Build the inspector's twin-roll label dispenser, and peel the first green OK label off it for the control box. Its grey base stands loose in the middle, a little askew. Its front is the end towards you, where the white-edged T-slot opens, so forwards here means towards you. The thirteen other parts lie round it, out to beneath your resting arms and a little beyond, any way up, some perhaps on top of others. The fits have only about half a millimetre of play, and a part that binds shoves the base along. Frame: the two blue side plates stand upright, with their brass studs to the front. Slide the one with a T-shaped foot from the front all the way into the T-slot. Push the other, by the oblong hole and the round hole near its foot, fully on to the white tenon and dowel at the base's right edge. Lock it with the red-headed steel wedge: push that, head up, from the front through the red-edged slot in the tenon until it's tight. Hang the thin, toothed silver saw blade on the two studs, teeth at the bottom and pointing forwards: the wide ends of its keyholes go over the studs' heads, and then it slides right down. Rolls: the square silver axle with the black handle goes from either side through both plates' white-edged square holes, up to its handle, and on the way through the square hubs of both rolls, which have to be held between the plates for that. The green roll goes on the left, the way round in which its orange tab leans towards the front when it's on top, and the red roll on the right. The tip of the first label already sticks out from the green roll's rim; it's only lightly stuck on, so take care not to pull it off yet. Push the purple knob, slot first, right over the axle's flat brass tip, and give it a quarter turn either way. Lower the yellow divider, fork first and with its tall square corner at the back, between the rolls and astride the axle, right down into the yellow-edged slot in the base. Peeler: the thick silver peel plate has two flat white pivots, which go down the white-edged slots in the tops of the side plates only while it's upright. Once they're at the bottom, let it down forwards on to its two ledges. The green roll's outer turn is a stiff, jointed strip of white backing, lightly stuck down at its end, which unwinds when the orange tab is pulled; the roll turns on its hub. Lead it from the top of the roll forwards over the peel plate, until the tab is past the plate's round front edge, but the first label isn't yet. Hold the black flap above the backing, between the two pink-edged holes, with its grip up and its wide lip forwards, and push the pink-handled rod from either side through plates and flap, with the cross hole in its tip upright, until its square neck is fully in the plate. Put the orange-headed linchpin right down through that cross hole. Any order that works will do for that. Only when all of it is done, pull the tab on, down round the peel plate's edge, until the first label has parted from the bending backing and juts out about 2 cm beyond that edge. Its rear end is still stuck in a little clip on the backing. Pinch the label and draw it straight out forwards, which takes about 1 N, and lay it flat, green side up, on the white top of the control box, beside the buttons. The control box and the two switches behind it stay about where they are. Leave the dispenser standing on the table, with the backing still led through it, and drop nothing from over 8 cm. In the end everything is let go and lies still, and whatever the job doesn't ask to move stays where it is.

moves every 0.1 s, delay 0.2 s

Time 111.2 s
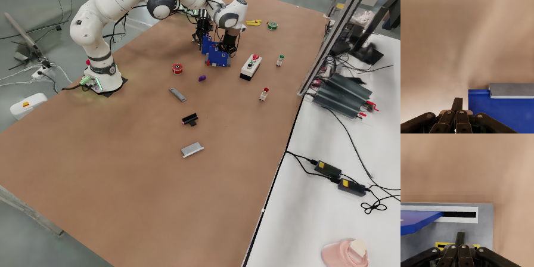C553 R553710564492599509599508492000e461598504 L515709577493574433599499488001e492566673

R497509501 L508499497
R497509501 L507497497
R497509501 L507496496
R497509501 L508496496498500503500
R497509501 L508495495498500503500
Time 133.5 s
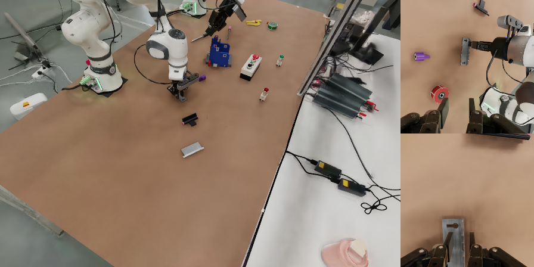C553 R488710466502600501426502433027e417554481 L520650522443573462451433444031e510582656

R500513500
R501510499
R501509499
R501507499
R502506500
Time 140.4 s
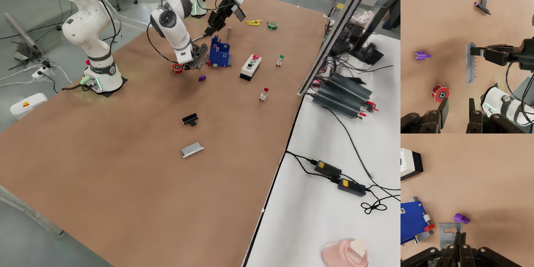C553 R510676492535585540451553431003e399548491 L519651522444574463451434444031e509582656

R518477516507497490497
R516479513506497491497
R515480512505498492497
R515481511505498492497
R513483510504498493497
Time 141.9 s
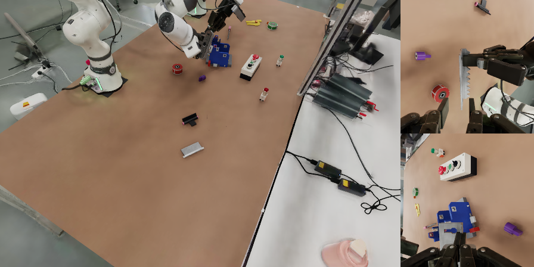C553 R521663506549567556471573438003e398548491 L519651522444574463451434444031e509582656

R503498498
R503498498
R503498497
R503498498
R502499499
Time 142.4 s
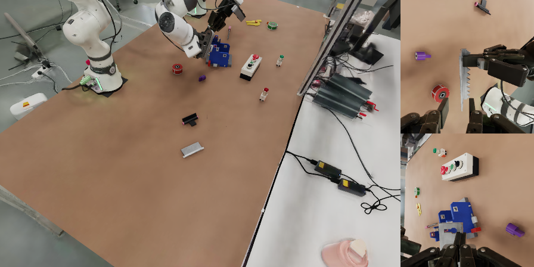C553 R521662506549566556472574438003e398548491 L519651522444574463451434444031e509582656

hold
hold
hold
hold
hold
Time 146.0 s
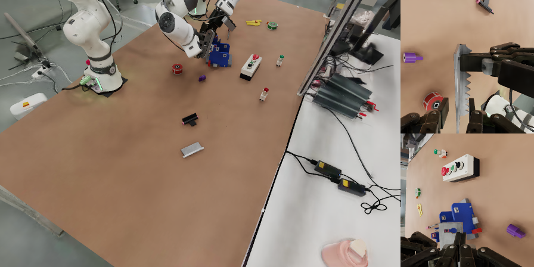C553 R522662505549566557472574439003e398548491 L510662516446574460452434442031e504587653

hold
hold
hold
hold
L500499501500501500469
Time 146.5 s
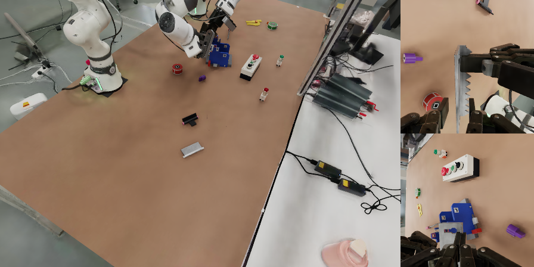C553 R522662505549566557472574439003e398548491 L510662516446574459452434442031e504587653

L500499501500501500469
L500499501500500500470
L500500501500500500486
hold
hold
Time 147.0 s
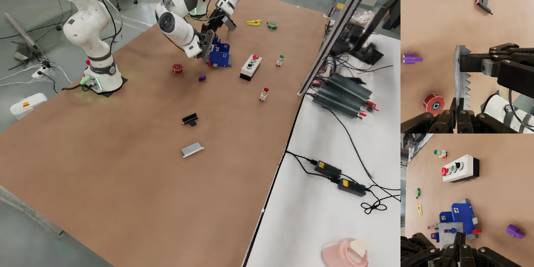C553 R522662505549566557472574439003e398548491 L510662516446574459452433443004e504587653

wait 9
R500500500500500500514
R500500500500500500514
R500500500500500500514
hold
hold
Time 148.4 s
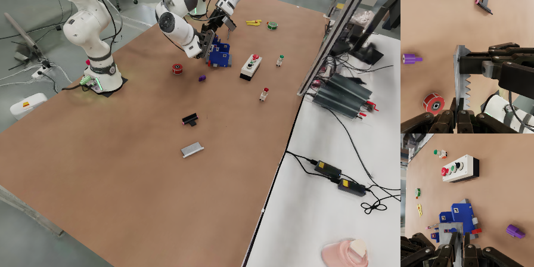C553 R522662505549566557472574439017e398548491 L510662516446574459452433443004e504587653

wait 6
R495495495
R491489490
R484480482
R477470478
R472463477
R467461478
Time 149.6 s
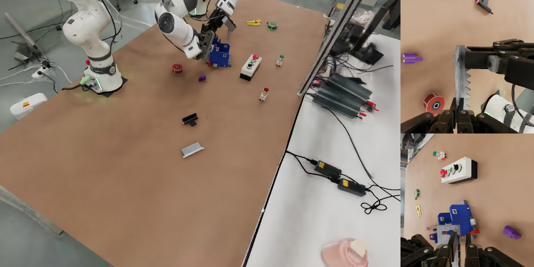C553 R521659500550566556472573438017e395548491 L510662516446574459452433443004e504587653

R470471487
R475481496
R480491502
R483496505
R486497504
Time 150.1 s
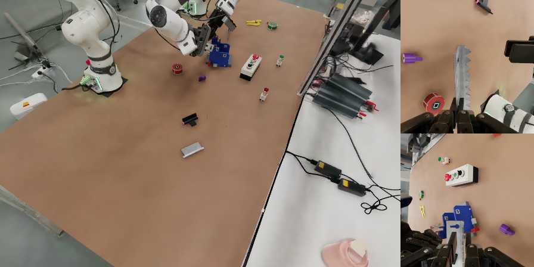C553 R517651494551566556473574438017e388548493 L510662516446574459452433443004e504587653

R487496504
R489494503
R491494502
R494495502
R497498502
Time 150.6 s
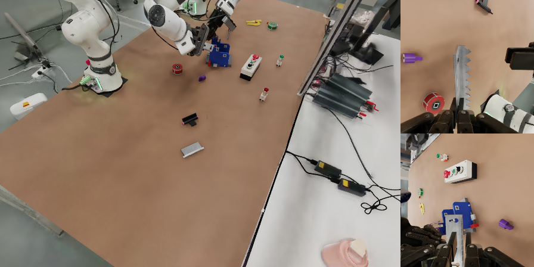C553 R514651495549566556471574439017e386548493 L510662516446574459452433443004e504587653

hold
R502502501
R503502500
R503502499
R503502498
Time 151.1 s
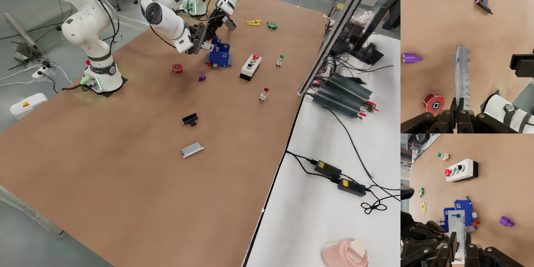C553 R512650496550566557472574439017e383548494 L510662516446574459452433443004e504587653

R503502498
R503502498
R503502499
R503502499
R496496494499500499500 L501503505501503497497
R489489488499499498500 L503506511502505493497
R486500499498494493500 L505510520504509489497
R484510513497490488500 L506512527505512486497
R485512518497490488500 L505509525505510488497
R486519526497489486500 L505507528506511489497
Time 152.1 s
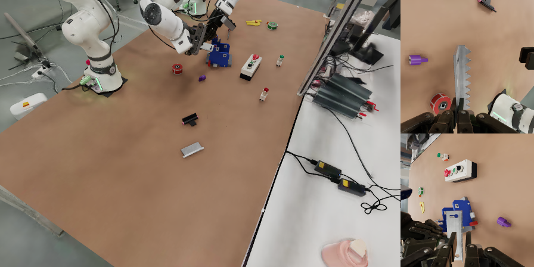C553 R511651494549566557476573436017e383548493 L511665519451579464442439446004e503586654

R489523530496489485500 L506506530507512488497
R492523528496489485500 L506506529507512489497
R493529529495489485500 L506504530507513489497
R495533529495489484500 L506504531507514488497
R497531526495491485500 L506504529507513489497
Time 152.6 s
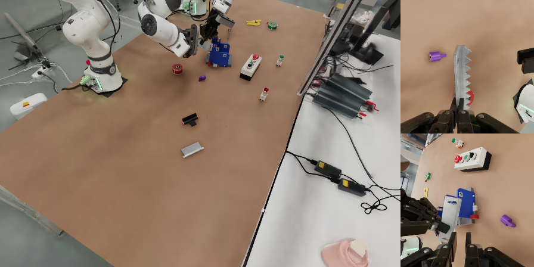C553 R506659504550560562498573431017e385548493 L513667527459588475427452452004e500584655

R497534527495491485500 L506502530508513489497
R497535528494490484500 L507501532509514489497
R497532525495491485500 L507500529508512490497
R496534527495491484500 L508499531509514490497e499493505
R496534529495491483500 L509499533510515489497e499493505
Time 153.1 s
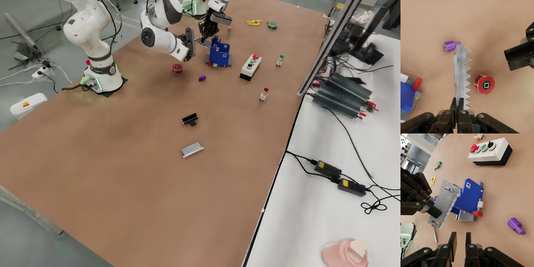C553 R503672515551554567523566429017e394548492 L515669538470595489413468463004e497582657

R497527525496493485500 L507498529509513492497
R496527526496493485500 L506498530510514492497
R497527527496493484500 L506500533511516491497
R497527527496493484500 L508508537513518489497
R496527526496493485500 L508514538514519489497
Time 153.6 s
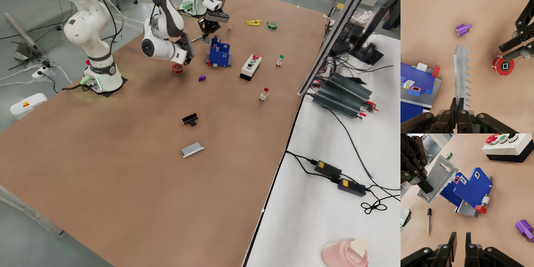C553 R501681524552550569540558429017e405550490 L518669547480598503405481476004e495581658

R497524523497494487500 L509524537515519489497
R500520520497496487500 L510531536515518490497
R504513514498498490500 L510526524511512492497
R505509511499499492500 L511530521511511493497
R506507510499499492500 L513533520511511492497
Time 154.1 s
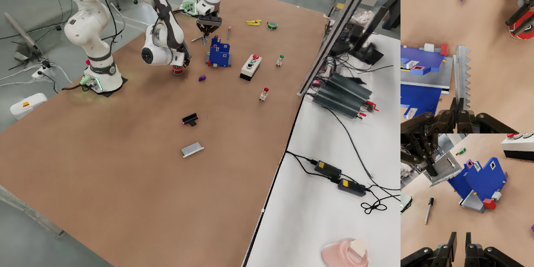C553 R497691532552545573554548431017e415552489 L519676560493598521400493497004e492582658

R507503508499500493500 L512526515509509493497
R506502506499501494500 L511527511508507494497e500515490
R506500505500502496500 L511526507506506495497e502514490
R506499504500502496500 L511525505505505496497
R506498503500502496500 L513524501503503497497
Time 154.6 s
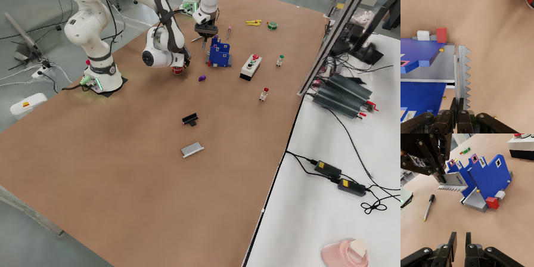C553 R497693533551544573557546432017e419554488 L520686566501595531400498508004e490585657

R506498503500502496500 L514522498502501497497
R504499502500502497500 L514520496501501497497
R502500501 L513517495501501497497
L511514495
L510514495
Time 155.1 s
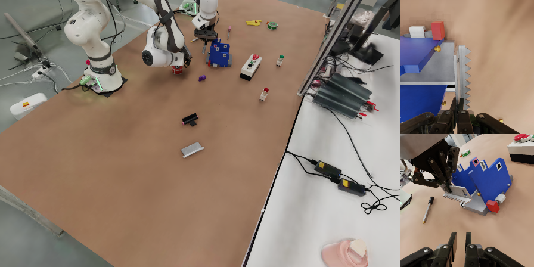C553 R499692535554543573558544431017e419554489 L522692568502595533401499510004e490587655

R501500498 L510514495
R501500498 L510515495
L510513495
L509511495
L509509495
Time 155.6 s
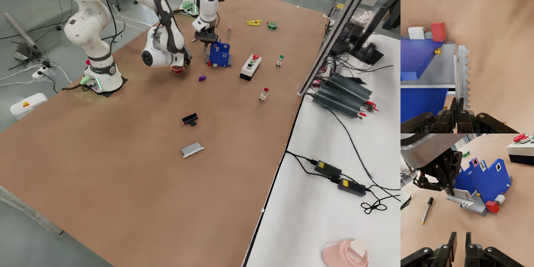C553 R499692534554543572557544431017e419554488 L523695568503594533401499511004e490588654

L508507495
L508507495
L507506495
L506504495
L503502495
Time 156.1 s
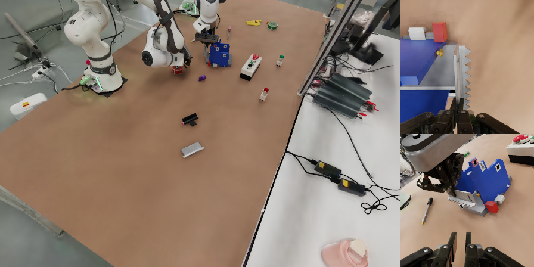C553 R499692534554543572557544431017e419554488 L524697568503594533401499510004e490589654

L501500496
L499498498
L499498500
L499498502
L499498503
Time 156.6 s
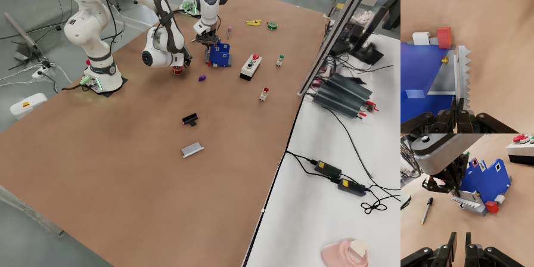C553 R499692534554543572557544431017e419554488 L525698566505594532401501512004e491591653

L499498504
L500498503
L500498502
L500498501
hold
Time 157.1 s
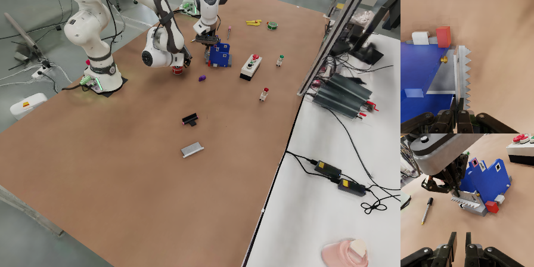C553 R499692534554543572557544431017e419554488 L525698566504594533401501511004e491591653

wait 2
L501499501
L502499501499500501497
L503500501
L504500501
L504500501498500501497
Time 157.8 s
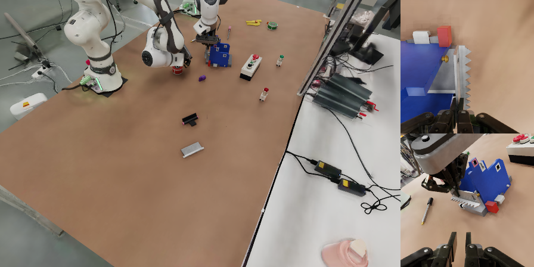C553 R499692534554543572557544431017e419554488 L525697566504594533401501510004e491591653

L503500500
L502500500
L502500500
hold
hold
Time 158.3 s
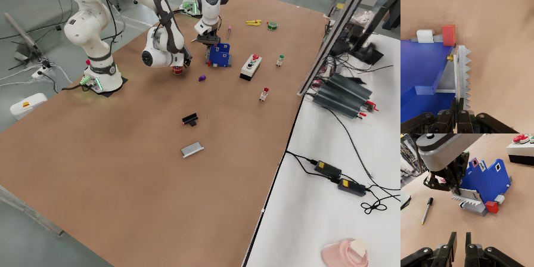C553 R499692534554543572557544431017e419554488 L527697566504594533400501510004e492591653

hold
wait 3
L499500502
L499500502
L498500502
L497499501
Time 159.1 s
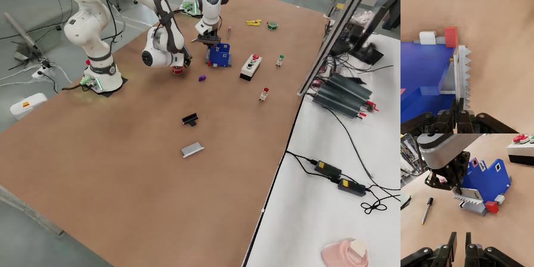C553 R499692534554543572557544431017e419554488 L527697566504595532401501510004e492590653

L497500500
L497500500
hold
hold
hold
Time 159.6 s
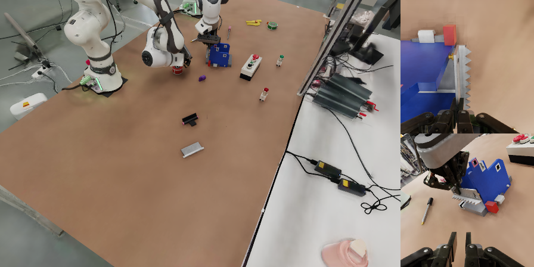C553 R499692534554543572557544431017e419554488 L527697567504595532401500511004e492590653

hold
L501500499
L501501498
L501501498
L502501498
L502502498
L503502498
L503502498
L504502498
L505502498
L506502498
L507502498
L507502498
L508502498
L509502498
L509502498
L509502498
L509502498
L509502498
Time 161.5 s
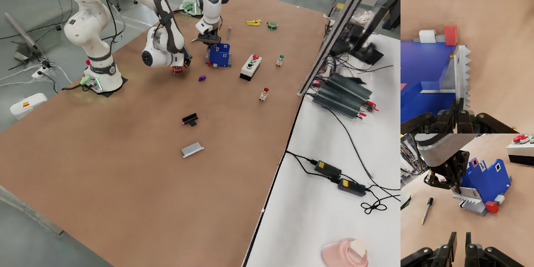C553 R499692534554543572557544431017e419554488 L527697567503595531401500511004e492590653

L508502498
L508502498
L505501497
L503501497
L501501497
L500501497
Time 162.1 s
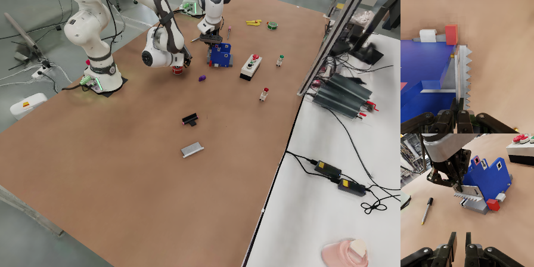C553 R499692534554543572557544431017e419554488 L530697567502595531400499510004e493590653

L500501497
L500501498
hold
hold
hold
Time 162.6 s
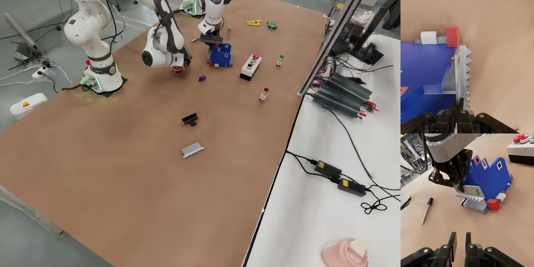C553 R499692534554543572557544431017e419554488 L530698566503595531401500510004e493590653

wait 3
L499500501500499500497
L499499502500497500497
L500499502
L500498501
hold
L500499500
L501499500
L501500500
hold
L502500501
L502500502
L502499502
L502499501
L503498501
L503499500
L503499500
L503499499
L503500499
L503501500
L503501501
L504500501
L504500501
L504500500
L503500500
hold
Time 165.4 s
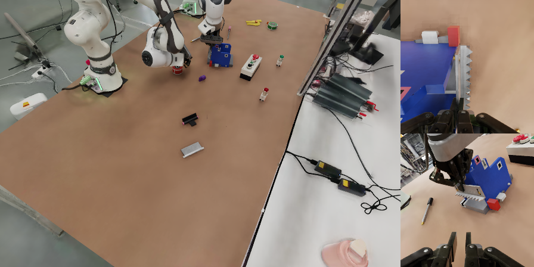C553 R499692534554543572557544431017e419554488 L531697566503595532400500509004e494591652

hold
hold
hold
hold
hold
hold
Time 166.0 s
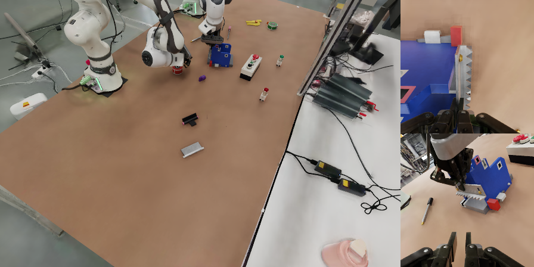C553 R499692534554543572557544431017e419554488 L531697566503595532400500508004e494591652

L501501500
L501502500
L501503500
L501504500
L501505500
L501507500
L501508500
L501509500
L501510499
L501510499
L501511499
L501512499
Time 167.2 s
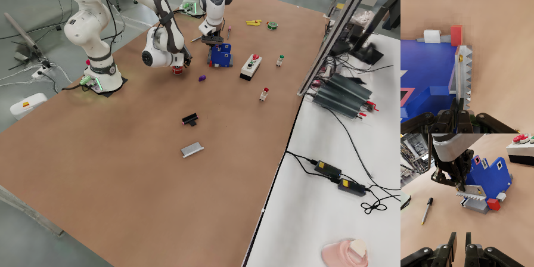C553 R499692534554543572557544431017e419554488 L531698566503595532400500508004e494591652

L501512499
L501512499
L501510499
L501508499
L501507499
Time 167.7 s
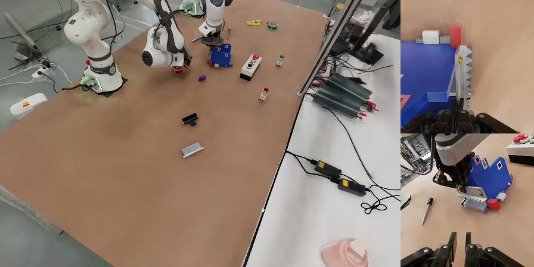C553 R499692534554543572557544431017e419554488 L531700566503595532400500508004e494592652

L501507499
L501506499
L501505499
L501504499
L501504499
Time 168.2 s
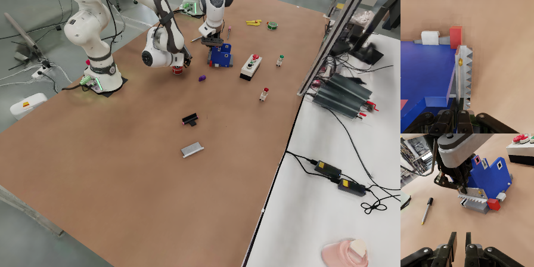C553 R499692534554543572557544431017e419554488 L531700566502595532400500508004e494593651

L501504499
L501504499
L501504499
L501504499
L501504499
L501504499
L501504499
R500498488498499501540 L501503499499500500514
R500497476496499503540 L500502500499500500512
R500494463493499504540 L500502500499500500512
R501489454493500505539 L498501501
R501483452493501505527 L495499502
R500480450493501505515 L495498501
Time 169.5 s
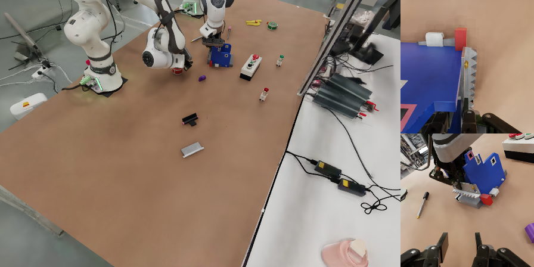C553 R499695526551549570557541429054e418554487 L533701566503595531400501507016e494593651

R498479450492501505500 L495498501
R497480450492501505500 L495499501
R497483464494501504500 L495498501
R497484464494501504500 L495491501
R496486461494500505500 L496483500
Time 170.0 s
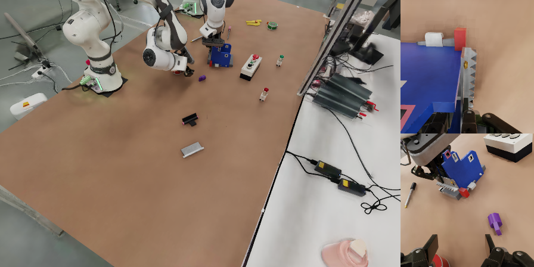C553 R500691507548560564555536425069e412552485 L532701566503595531400501507016e494593651

R497487454493501506500 L498476500
R498487463495502504500 L499476500
R498487462494502504500 L496470503
R496489461493501505500 L492467505
R496488455492500506500 L489463506
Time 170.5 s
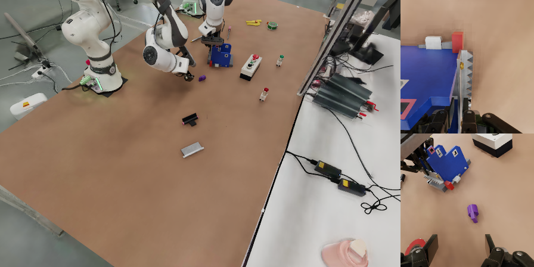C553 R500690494544567559554533423069e409551484 L531698564503595530400501508016e494591652

R498488465495501504500 L491469506
R498488463495501504500 L489468506501500500500
R497490460494501505500 L488467506500501499500
R497491454492501506500 L485463506500501499500
R498491465494502504500 L489469508
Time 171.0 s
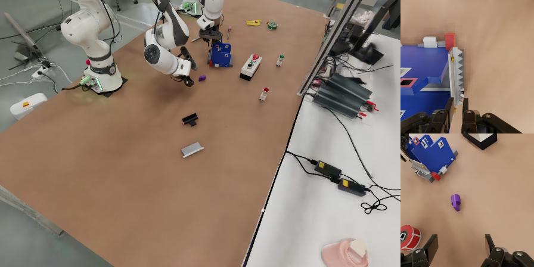C553 R500690480539575553554528421069e408551482 L527689563502596528400499509016e493588654

R498493464495501504500 L493473505498504500500e502478514
R497495461494501506500 L497478501496507500500e504477515
R497496454493501507500 L499480497493510501500
R499497464495501505500 L499484500495509502500
R499499462495501505500 L498485499494510502500
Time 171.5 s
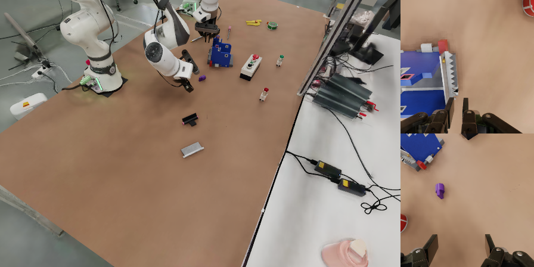C553 R500688465535582546553523418069e407551480 L522682559502597523401499515016e492584657

R498502459494501506500 L498485498493512502500
R499502453493501508500 L497485494491514501500
R500502463495501506500 L497487499494511501500
R501502462495501506500 L496486500494511500500
R500503459494501507500 L497485498493512500500
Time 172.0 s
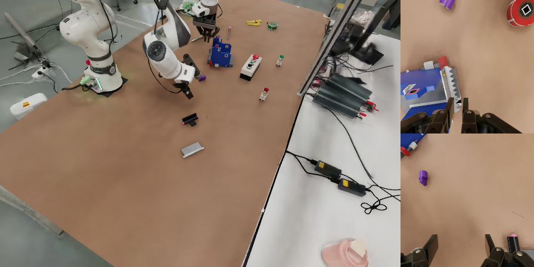C553 R500687451530587538553518417069e409551478 L521678554502599512404498528016e492580660

R499502452493501508500 L496484494491514500500
R500501462495501506500 L497486499494511500500
R500503461495501506500 L497485499493511500500
R499504459495501506500 L497485497493512500500
R498505453493501507500 L496484494491514499500
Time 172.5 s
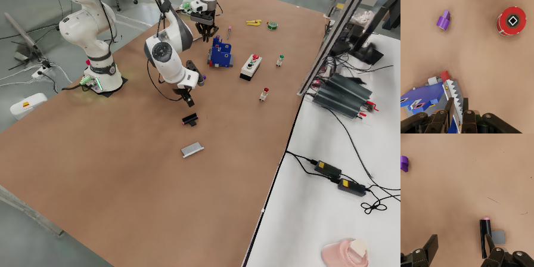C553 R500688435524592530553513416069e412553474 L520675549502600500409502541016e492576663

R499504463495501506500 L496486499494511499500
R499506461495501506500 L495486499493511499500
R499507459494501507500 L495485497492512499500
R499508453493501507500e520512487 L494484494491514498500
R499506462495502506500e517510490 L495486499494511499500
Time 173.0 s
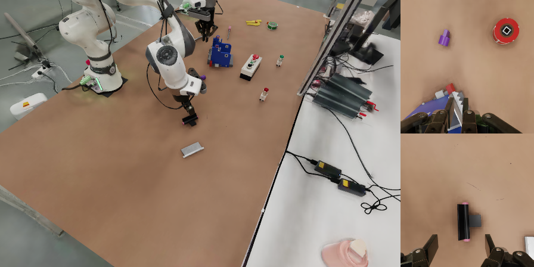C553 R500689422519596522554509416069e416556470 L518673544502599489414507551016e492573665

R500508462495501506500 L494485498493512498500
R500510461494501507500 L494484495492513498500
R500510461494501507500 L494484493491514497500
R500512456494501508500 L492483492490515497500
R500514454493501508500 L492482490489516496500
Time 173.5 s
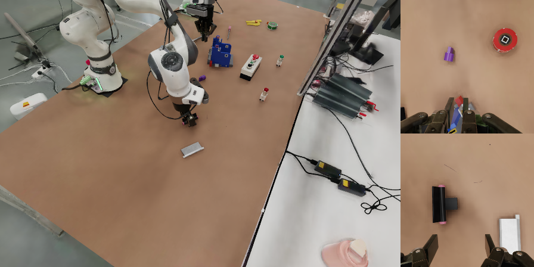C553 R500692406513598513554504416069e423560466 L517669538502597476424517563016e492571667

R500512463495501507500 L493484494491513497500
R500512466495501506500 L493485495492513497500e511486512
R500510469496501506500 L493485496492512497500
R499507473496502506500 L494486497493511498500
R499506475496502505500 L496486498494510497500
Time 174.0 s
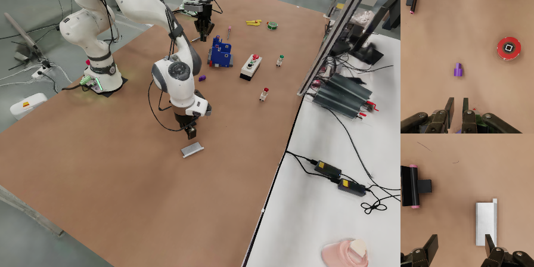C553 R501697393507600506555501416069e428565461 L515666532503593464435529570016e493570668

R498505479497502505500 L497486499495509497500
R497505482498502505500 L497486499495508497500
R497504485498502504500 L497488501496507498500
R496503487499502504500 L497489501497507498500
R496503488499502504500 L498489501497507498500
